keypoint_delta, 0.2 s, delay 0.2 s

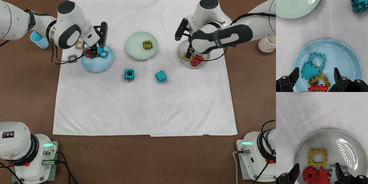R 268 972 588, 0 100 0, 43 0 90, 75. L -228 958 599, 17 98 7, -11 9 -99, 74. Camera 1031, -2 94 34, 100 2 0

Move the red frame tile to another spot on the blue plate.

R500500500502500504498500496 L411508511499501498524493502
